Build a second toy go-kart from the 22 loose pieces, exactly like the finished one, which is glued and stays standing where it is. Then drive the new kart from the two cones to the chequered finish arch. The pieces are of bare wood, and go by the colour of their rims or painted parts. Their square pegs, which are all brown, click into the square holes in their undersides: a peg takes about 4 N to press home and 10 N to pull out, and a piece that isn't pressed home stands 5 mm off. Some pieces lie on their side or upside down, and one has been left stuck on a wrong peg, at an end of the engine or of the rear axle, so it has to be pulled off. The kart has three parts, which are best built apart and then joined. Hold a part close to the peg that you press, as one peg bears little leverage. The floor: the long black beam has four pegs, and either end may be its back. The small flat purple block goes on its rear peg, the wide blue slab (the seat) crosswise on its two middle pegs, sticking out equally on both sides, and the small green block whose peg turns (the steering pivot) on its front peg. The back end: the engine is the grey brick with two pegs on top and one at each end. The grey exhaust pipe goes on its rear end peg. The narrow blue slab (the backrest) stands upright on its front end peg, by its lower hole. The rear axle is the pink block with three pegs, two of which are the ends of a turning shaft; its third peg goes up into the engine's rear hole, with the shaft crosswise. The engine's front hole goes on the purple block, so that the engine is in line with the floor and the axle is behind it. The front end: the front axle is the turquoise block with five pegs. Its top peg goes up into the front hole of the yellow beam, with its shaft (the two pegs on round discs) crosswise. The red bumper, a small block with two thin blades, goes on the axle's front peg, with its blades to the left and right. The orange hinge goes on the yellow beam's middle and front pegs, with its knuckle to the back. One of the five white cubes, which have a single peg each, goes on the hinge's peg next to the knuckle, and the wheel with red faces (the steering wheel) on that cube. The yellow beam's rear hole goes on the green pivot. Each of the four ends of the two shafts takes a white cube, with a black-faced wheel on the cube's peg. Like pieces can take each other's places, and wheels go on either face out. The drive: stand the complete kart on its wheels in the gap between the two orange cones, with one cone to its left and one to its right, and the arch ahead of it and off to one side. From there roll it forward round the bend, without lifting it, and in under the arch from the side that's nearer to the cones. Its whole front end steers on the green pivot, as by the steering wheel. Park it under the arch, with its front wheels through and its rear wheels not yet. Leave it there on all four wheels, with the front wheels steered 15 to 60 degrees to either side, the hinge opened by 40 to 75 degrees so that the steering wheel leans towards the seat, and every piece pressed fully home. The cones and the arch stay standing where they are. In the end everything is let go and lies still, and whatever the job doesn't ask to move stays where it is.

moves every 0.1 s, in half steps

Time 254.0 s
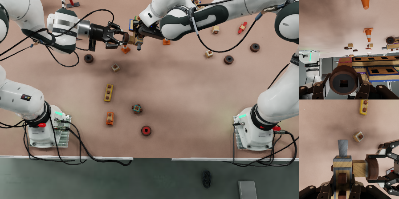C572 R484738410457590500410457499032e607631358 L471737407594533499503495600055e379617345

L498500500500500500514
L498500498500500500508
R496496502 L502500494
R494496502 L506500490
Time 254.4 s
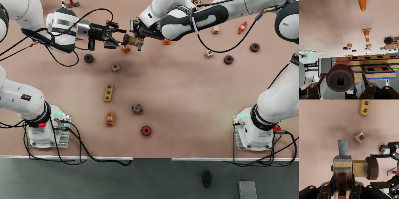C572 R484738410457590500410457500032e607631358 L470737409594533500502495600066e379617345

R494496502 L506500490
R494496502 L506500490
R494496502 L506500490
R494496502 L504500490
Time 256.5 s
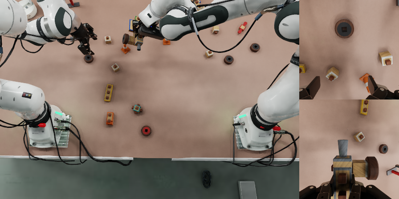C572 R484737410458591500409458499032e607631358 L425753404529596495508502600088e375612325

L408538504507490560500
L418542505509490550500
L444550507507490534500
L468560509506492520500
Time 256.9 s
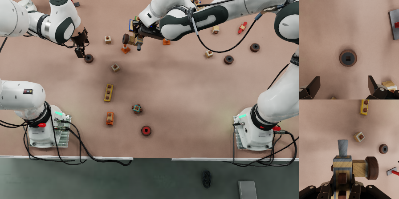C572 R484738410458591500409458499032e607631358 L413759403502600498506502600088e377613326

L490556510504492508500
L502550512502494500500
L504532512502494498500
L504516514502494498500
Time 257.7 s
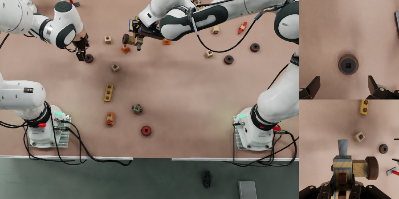C572 R484738410457591500409457499032e607631359 L412767403500600499505501600088e377614334

L504498514504494500500
L502500510
L504500506
L504502502
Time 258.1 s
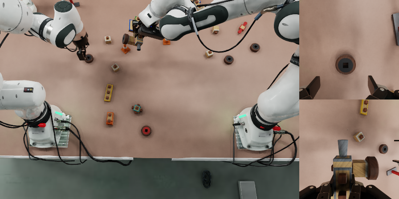C572 R483738410457591500409457499032e607631359 L412766404500600500503500600088e377614334

hold
hold
hold
hold
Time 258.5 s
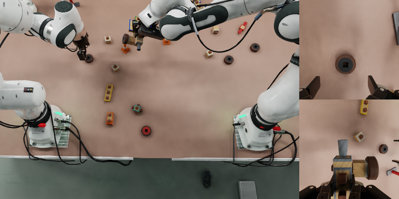C572 R483738410457591500409457499032e607631359 L413767404500600500503500600088e377614335

hold
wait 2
L494512500
L488524500
L484538498498502500500
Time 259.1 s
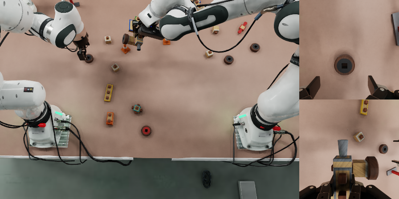C572 R483738410457591500409457499032e607631359 L412768405499600501503499600088e377615337

L482546496
L486554494
L490554494
L494542496
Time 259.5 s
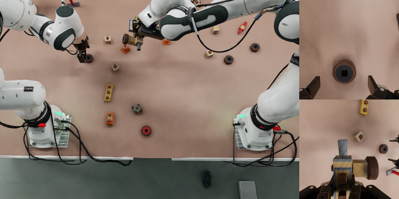C572 R483738410457591500409457499032e607631359 L410775404500600500504500600088e376617344

L496536496
L498528500
L498524502
L498518502
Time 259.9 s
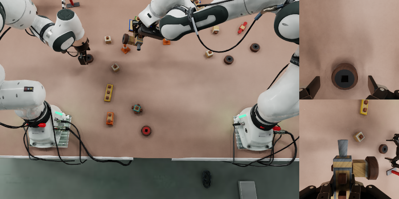C572 R483738410457590500410457499032e607631359 L410779404500600499504501600088e375619350

L500516500
L500514500
L500510500
L500510500
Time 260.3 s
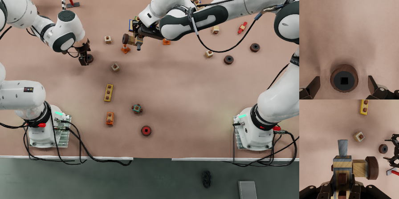C572 R483738410457590500410457499032e607631359 L410781404500600499504501600088e374620353

L498508500
L498506500
L498504500
L498504500
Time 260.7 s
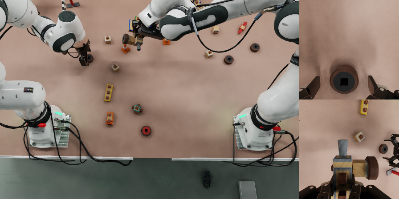C572 R483738410457590500410457499032e607631359 L410782404500600499504501600088e375620354

hold
hold
hold
hold
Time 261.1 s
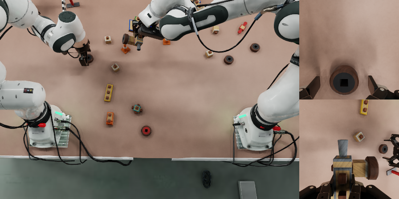C572 R483738410457590500410457499032e607631359 L410782404500600499504501600088e375621354

hold
hold
L498500500500500500460
L498500500500500500460
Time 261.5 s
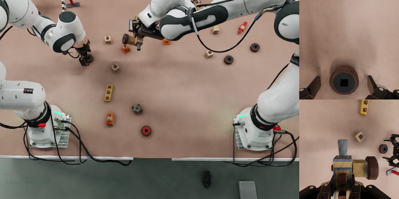C572 R483738410457590500410457499032e607631359 L410782404500600499504501600078e375621354

L500500500500500500460
L500500500500500500460
L500500500500500500460
L500500500500500500460
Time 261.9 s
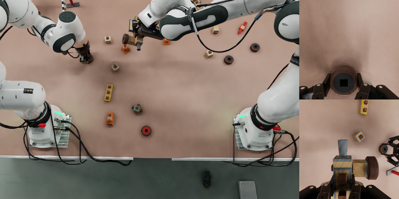C572 R483738410457590500410457499032e607631359 L410782404500600499504501600052e375621354

L500500500500500500460
L500500500500500500460
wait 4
L500502500
L500504500
L500504500
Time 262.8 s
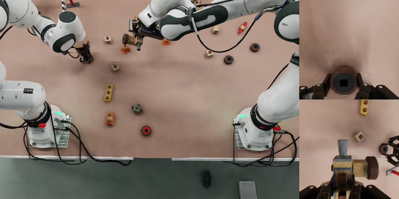C572 R483738410457590500410457499032e607631359 L410782404500600499504501600052e375621354

L500504500
L500504500
L500504500
L500504500
L500504500
L500504500
L500504500
L500488500
L500470500
L504440504
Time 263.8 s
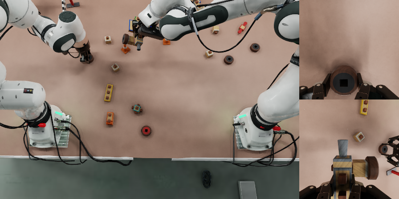C572 R483738410457590500410457499032e607631359 L411782404501600499503501600052e375620353

L504410508
L521398530502498502490
L539394549502494504490
L567404573502488504490
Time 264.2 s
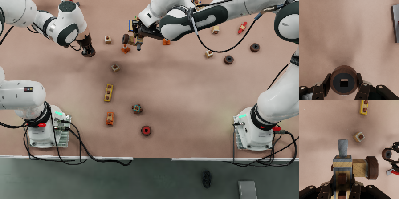C572 R483738410457590500410457499032e607631359 L416771411501600500500500600052e376617346

L590414586500484502490
L604428588496480500490
L608440586494480500490
L601458578494484500490
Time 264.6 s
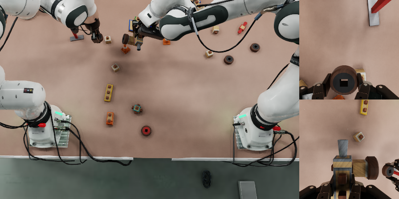C572 R483738410457590500410457499032e607631359 L430758425501600503490497599052e378618347

L591470572492486500490
L575490559492490498490
L561502549492492500490
L539526529494496500490
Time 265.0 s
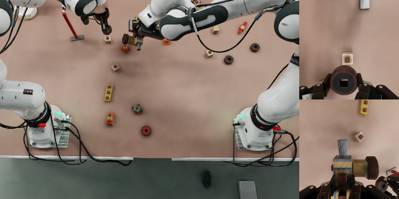C572 R483738410457590500410457499032e607631359 L441756434501600502484499599052e379622356

L522544516
L512544502
L510538500
L510518500
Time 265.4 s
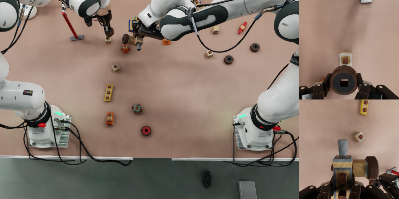C572 R483738410457590500410457499032e607631359 L442763435501600499483501599052e380626362

L510504502
L510494502
L508490502
L508490500
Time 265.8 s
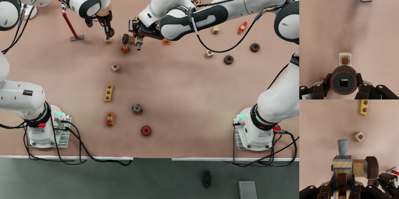C572 R483738410457590500410457499032e607631359 L442764435501600499483501599052e380627363

L508492500
L506492498
L502494498
L500496498
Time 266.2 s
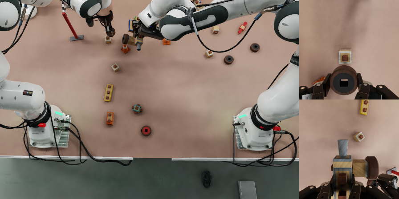C572 R483738410457590500410457499032e607631359 L443763435501600500484501599052e381627363

L496496498
L496496498
L496496498
L496496496
L498496496
L498496498
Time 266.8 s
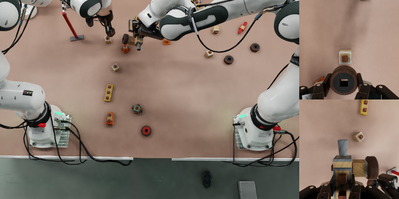C572 R483738410457590500410457499032e607631359 L443763435501600499484501599052e381627363

L498496498
L498496498
hold
hold
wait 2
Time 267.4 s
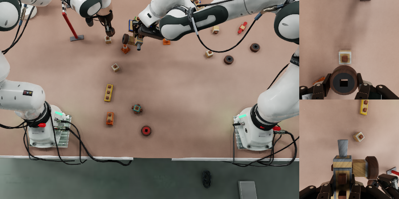C572 R483738410457590500410457499032e607631359 L443763436501600499483501599052e381627363

hold
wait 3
L488506494
L474510490
L464514491
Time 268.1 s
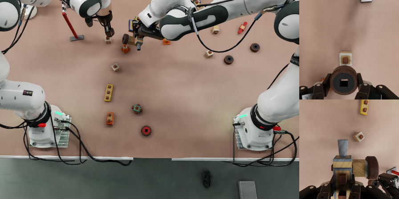C572 R483738410457590500410457499032e607631359 L441763435500600499483501599052e380626362

L456514491
L468520495
L480526498
L494528500502504496490
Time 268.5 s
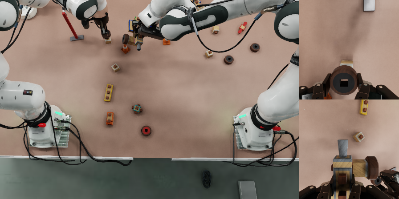C572 R483738410457590500410457499032e607631359 L436766433499600498481502598052e379626362

L500528502502504496490
L504526506502504496490
L506526508502506496490
L508526510502506496490
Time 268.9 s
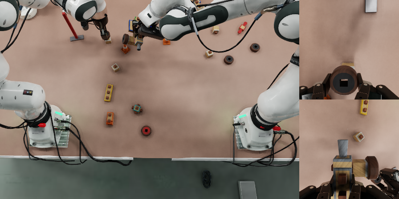C572 R483738410457590500410457499032e607631359 L435767433499600498481502598052e379626362

L508526510502506496490
L508526510502506496490
L508526510502506496490
L510524510502506496490
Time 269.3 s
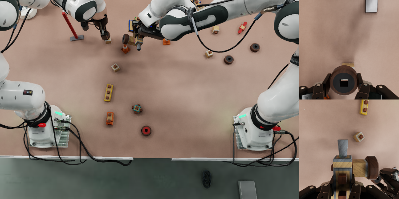C572 R483738410457590500410457499032e607631359 L435768433500600498481502598052e379626362

L510524510502506496490
L510524510502506496490
L510524510502506496490
L508524508502506498490
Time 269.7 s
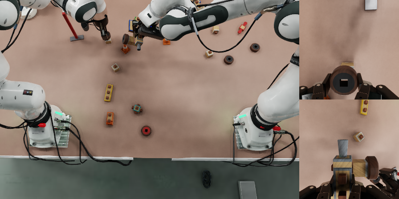C572 R483738410457590500410457499032e607631359 L436769433501600499482501598052e379627363

L504518506
L504510506
L502502506
L502496508
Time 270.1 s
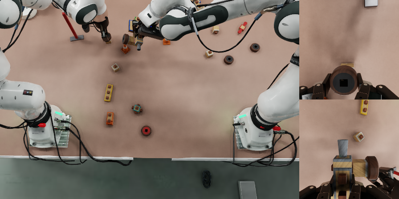C572 R483738410457590500410457499032e607631359 L436772433501600499484501599052e379628365

L502496506
L500498504
hold
L498502498
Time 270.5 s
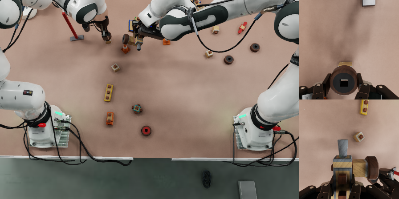C572 R483738410457590500410457499032e607631359 L437771434501600500484501599052e380628365

hold
L500504498
L500504498
hold
hold
L500502500
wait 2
L500502500
hold
L500502500
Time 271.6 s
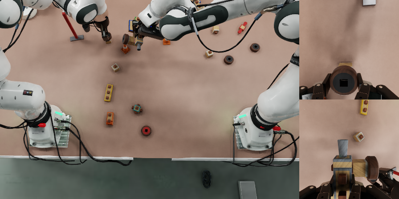C572 R483738410457590500410457499032e607631359 L437772434501600499484501599052e380629366

L500504500
hold
L500504500
hold
L500504500
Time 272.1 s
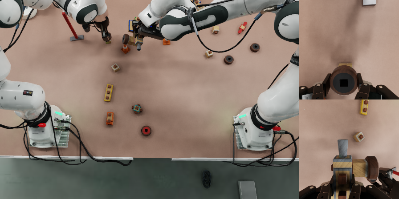C572 R483738410457590500410457499032e607631359 L436773434501600499484501599052e380629366

L500506500
L500504500
hold
hold
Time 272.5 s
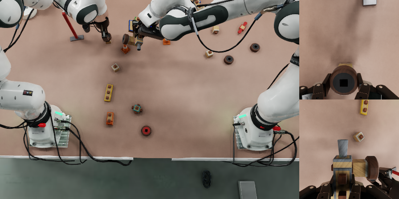C572 R483738410457590500410457499032e607631359 L436773434501600499484501599052e380629366

hold
hold
L502506500
L502510500
L502514500
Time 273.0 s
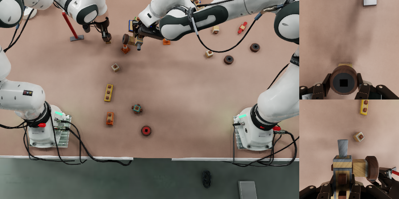C572 R483738410457590500410457499032e607631359 L436773434500600499484501599052e380629366

L502520500
L502524500
L502526500
L502524500
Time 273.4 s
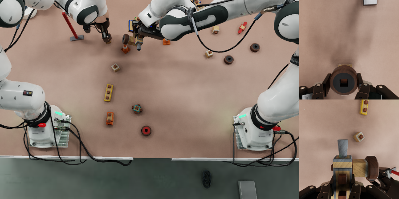C572 R483738410457590500410457499032e607631359 L436774434500600499484501599052e380630367

L502520500
L502518500
L502518500
L502518500
L502518500
L502518500
L502518500
R500492508494508502490 L502518500
R498484516488516504490 L502518500
R496476520474534510490 L502518500
R494472522462550513490 L502518500
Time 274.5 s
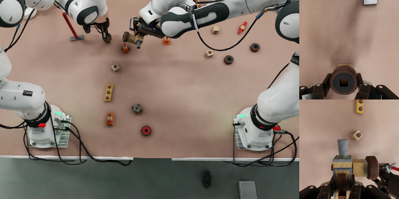C572 R484736412455589498411455510032e608631359 L436775434500600499484501599052e380630367

R490472520452562515490 L502518500
R488476518446568515490 L502518500
R486478512442570515490 L502518500
R484482510438570513490 L502518500
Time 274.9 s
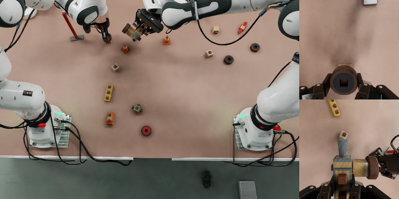C572 R485733415447585494425456549032e610631360 L436775434500600499484501599052e380630367

R482482508436570513490 L502512500
R482482508434568513490 L502506500
R482484508432566511490 L502502500
R482482508430564511490 L502500500
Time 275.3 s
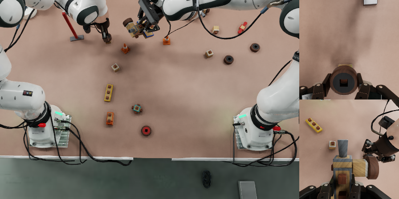C572 R484731417439578489450473582032e612632362 L436775434500600499484501599052e380630367

R482482506426562509490 L502482500
R482482504424560509490 L502464500
R482480504422558507490 L506422498500498496490
R480478504422558507490 L508382492500496494490
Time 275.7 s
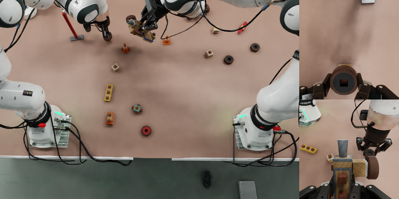C572 R484730419432571484480504598032e614634364 L438771435501600500482500598052e380628365

R480478504420554507490 L518338482502492488490
R480476504420554507490 L522312476506492482490
R480476504418550505490 L523302468508490480490
R480476506416548506490 L523308460510490480490
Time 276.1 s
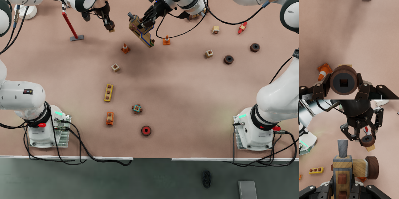C572 R484729420425563479508540591032e615636367 L445746436512599502475501597052e379620352

R478474506414546504490 L525320454508488480490
R478474510414546504490 L529328451508488480490
R480472512414542502490 L535334453508488478490
R482472514414540502490 L539338457508488478490
